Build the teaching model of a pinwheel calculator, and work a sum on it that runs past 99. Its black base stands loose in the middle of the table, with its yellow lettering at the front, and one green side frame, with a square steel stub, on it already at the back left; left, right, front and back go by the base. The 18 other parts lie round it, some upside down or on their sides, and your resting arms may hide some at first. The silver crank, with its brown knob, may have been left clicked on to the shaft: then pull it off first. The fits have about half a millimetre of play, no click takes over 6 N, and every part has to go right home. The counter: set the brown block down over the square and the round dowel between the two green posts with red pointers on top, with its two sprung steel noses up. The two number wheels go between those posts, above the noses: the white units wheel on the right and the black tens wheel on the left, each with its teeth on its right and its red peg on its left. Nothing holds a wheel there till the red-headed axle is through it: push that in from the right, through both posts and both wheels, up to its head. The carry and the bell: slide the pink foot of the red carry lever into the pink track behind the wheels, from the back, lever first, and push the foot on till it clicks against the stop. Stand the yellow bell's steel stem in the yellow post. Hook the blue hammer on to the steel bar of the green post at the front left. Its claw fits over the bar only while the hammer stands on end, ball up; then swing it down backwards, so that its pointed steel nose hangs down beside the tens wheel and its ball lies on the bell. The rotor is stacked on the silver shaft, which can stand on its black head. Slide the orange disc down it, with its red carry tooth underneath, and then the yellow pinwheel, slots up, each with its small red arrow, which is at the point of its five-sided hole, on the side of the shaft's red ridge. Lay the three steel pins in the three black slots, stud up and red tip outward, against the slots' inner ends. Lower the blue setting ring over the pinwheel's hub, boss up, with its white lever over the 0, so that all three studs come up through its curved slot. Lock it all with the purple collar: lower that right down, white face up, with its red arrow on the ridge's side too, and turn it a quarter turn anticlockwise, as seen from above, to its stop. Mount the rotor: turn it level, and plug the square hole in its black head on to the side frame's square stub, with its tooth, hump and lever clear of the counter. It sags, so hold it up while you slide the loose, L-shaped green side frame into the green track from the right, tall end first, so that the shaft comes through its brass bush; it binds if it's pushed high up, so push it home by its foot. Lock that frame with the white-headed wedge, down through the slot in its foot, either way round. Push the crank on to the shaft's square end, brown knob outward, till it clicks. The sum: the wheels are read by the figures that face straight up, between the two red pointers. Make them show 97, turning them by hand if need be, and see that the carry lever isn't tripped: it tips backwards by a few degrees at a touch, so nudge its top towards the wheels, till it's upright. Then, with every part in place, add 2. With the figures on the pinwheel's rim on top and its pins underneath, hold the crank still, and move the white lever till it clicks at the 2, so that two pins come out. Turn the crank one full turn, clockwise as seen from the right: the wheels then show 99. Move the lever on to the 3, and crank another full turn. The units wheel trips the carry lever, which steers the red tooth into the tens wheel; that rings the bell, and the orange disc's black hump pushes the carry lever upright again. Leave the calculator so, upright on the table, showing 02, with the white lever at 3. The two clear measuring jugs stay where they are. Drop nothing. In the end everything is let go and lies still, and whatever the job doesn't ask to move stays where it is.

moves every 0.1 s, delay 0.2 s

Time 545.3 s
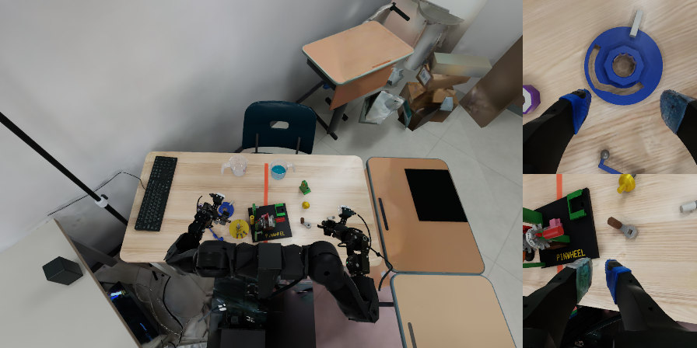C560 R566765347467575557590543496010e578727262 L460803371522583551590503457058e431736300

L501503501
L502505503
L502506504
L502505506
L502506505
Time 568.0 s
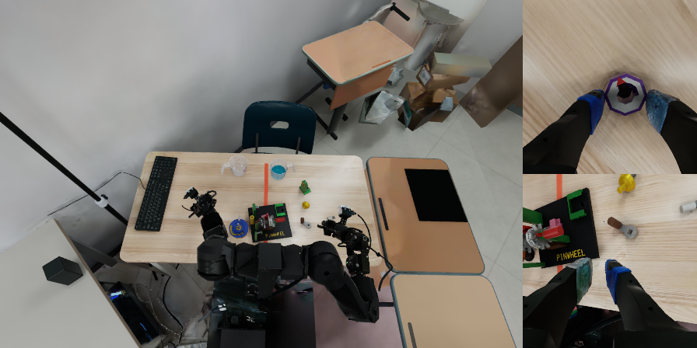C560 R566765347467575557590543496010e578727262 L431814387470592526568501573035e460741323

L500500499500500500467
hold
hold
hold
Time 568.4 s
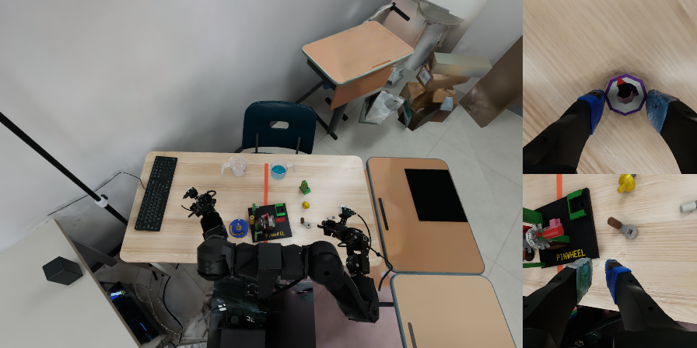C560 R566765347467575557590543496010e578727262 L430813387470591527568501573035e460741323

hold
L502488499500502500490
L505476499500505500490
L509474499501512502490
L516479497501518502490
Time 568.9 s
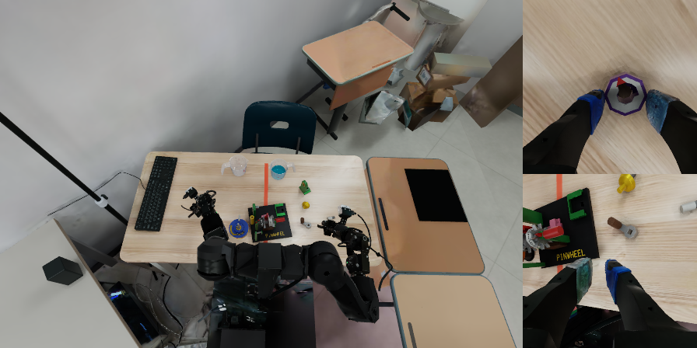C560 R566765347467575557590543496010e578727262 L431811386472592526569500572035e461742321

L520484494500520501490
L520486493500520501490
L519486494501520501490e492507478
L520487494500520501490e489505479
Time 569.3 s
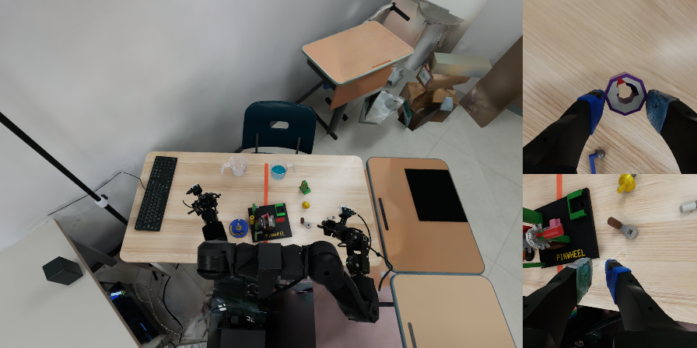C560 R566765347467575557590543496010e578727262 L439802383479592533584500554035e462747312

L517487493500520502490
L518486494501520501490
L520487493500520501490
L520487493500520501490
